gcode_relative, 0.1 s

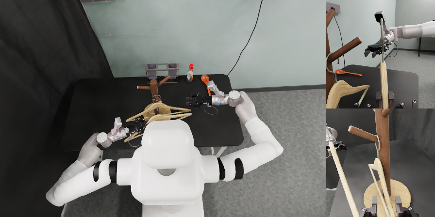R 447 -145 230, 13 97 -21, 99 -15 -6, 30. L 312 98 228, 34 -94 6, -94 -34 3, 12. Camera -170 4 1216, 50 1 -87, -3 -100 -2

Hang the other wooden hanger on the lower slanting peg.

T1 G91 G1 X0.0 Y0.0 Z0.0 A0.0 B0.0 C0.0 S30.2
T2 G91 G1 X11.6 Y-7.4 Z0.2 A1.2 B0.0 C-1.7 S0.0
